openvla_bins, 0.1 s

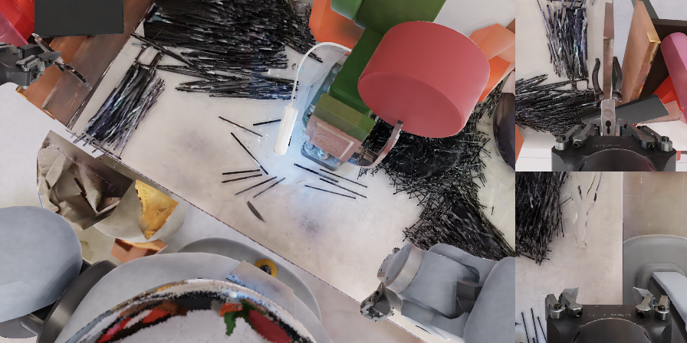R 207 196 793, 0 21 98, -52 83 -18, 78. L -361 -210 788, 32 -45 84, -89 -44 10, 23. Camera 920, 0 -21 -98

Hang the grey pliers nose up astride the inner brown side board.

128 128 128 128 128 128 192 128 129 131 127 128 128 0
